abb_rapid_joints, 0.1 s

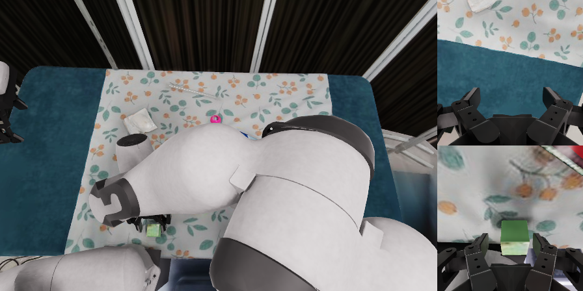R joints 48 27 15 -128 29 133 -10, 121 199 33, -55 -4 -84, 7 -100 0, 60. L joints 15 -22 22 -144 10 123 61, 333 509 275, 0 0 -100, -97 -24 0, 85. Camera 88 7 851, 36 1 -93, 7 -100 2
T_ROB_R: MoveAbsJ [48.4,27.0,15.3,-128.3,29.1,132.6,-9.6], vmax, fine, tool0;
T_ROB_R: g_MoveTo 60.1;
T_ROB_L: MoveAbsJ [14.7,-21.9,21.9,-143.6,9.7,122.8,61.1], vmax, fine, tool0;
T_ROB_L: g_MoveTo 84.9;

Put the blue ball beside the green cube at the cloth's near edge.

T_ROB_R: MoveAbsJ [47.5,22.5,14.7,-128.0,28.0,127.6,-8.2], vmax, fine, tool0;
T_ROB_R: g_MoveTo 60.2;
